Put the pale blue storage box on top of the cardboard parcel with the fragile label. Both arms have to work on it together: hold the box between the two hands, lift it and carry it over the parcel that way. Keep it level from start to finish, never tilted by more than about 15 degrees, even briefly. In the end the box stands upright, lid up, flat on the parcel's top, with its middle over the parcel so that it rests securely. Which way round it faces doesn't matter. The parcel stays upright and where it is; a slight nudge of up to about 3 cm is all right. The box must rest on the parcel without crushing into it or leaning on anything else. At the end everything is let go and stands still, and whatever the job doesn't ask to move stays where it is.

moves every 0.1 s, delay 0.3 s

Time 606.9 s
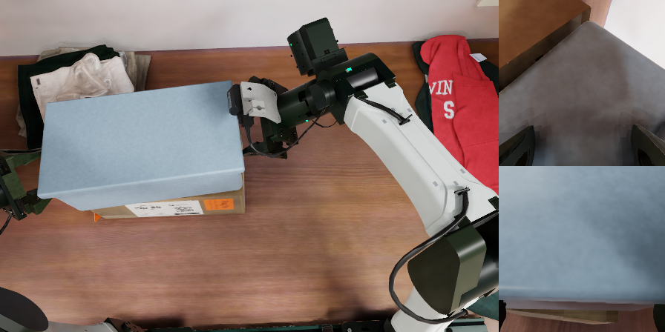C568 R495640323421561497486487598085 L413646310559548565486426566065

R523498498 L474491500507502509500
R512497495 L484493501506502509500
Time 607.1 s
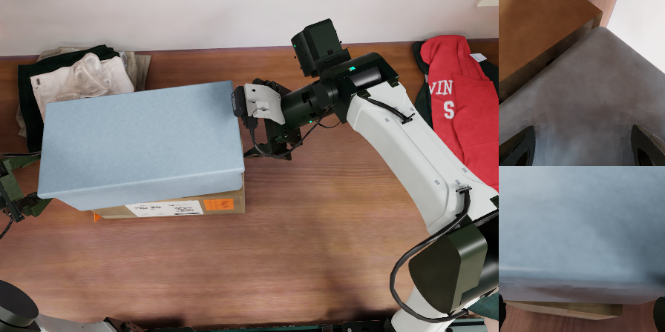C568 R498641323422562496486489598085 L410647309561547564483429568065

R507497494 L489493501505502508500
R505497494 L492493501504501507500
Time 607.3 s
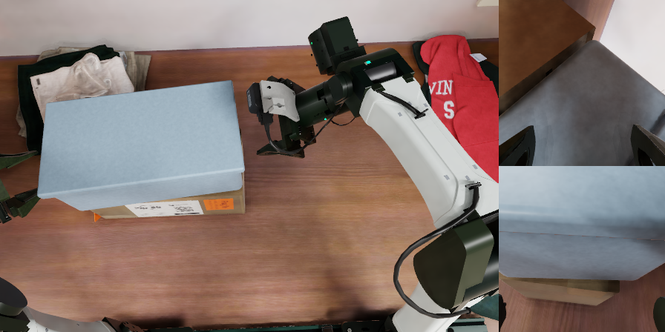C568 R503642324422562496487490599085 L406647309561546565483428567065

R505497494 L492493501504501506500
R505497494 L492494501503500506500
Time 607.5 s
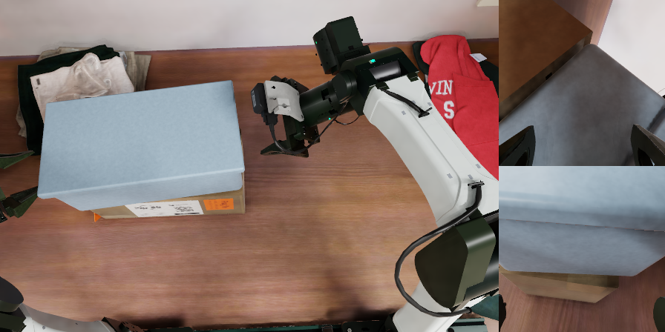C568 R504642325422562496486489598085 L404647309561546565485426566065

R505497494 L492494501503500506500
R505497495 L494495500502500505500
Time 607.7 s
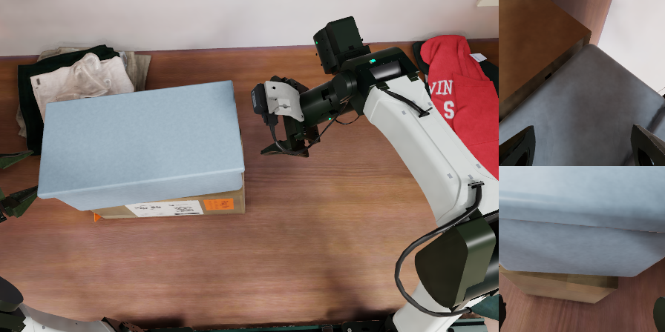C568 R504642324421562496485488598085 L404646309561546565486426566065

R503495496 L496496500502500504500
R502495497 L498497500
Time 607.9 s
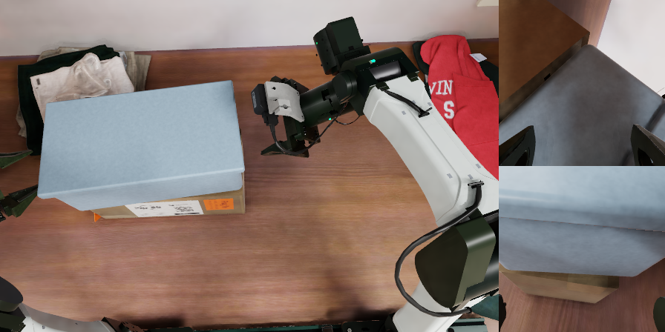C568 R504642324421562496485489598085 L404646309560546565486425565065

R501497498 L499498500
L500497500
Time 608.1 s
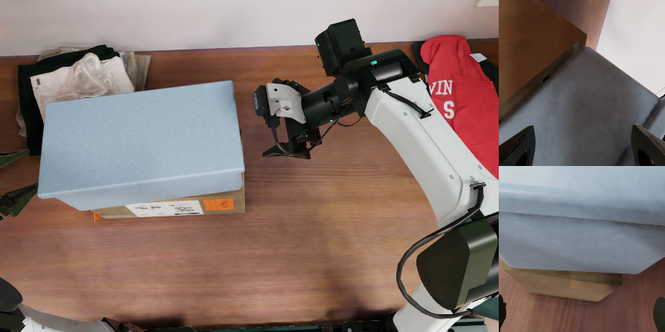C568 R505642324422562496486489598085 L403645309559546566488425564065

L500497500
L500497500
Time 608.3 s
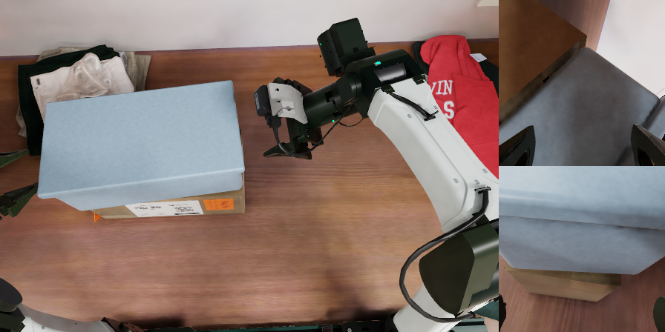C568 R505641323421562496486488598085 L403645309559547566488424564065

L500497499
L500497499
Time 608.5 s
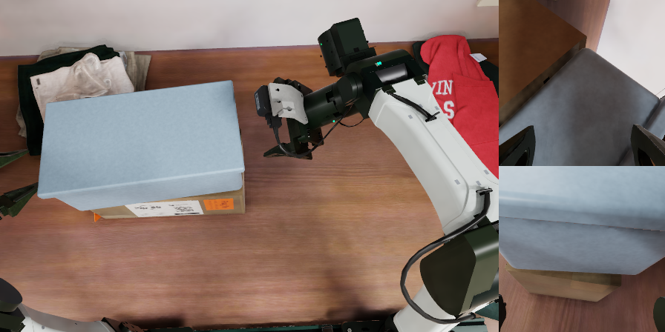C568 R505641323421562496486488598085 L402646309559547566489424564065

L501497500
L501497500
L501498500
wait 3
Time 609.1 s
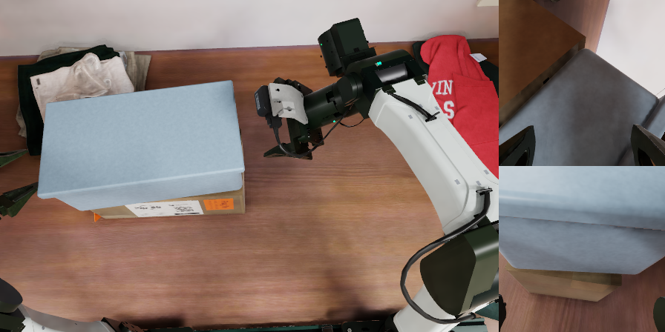C568 R505641323421562496486488598085 L402645309558547566489424564065

hold
hold
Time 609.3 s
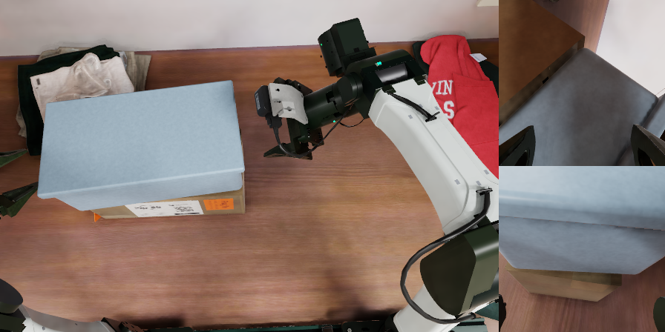C568 R505641323421562496486488598085 L402645309558547566489424564065

hold
hold
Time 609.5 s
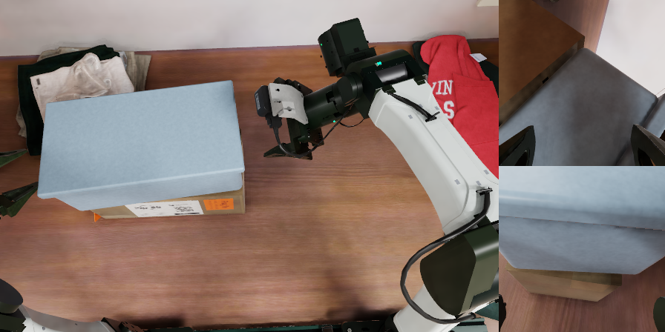C568 R505641323421562496486488598085 L402645309558547566489424564065

done
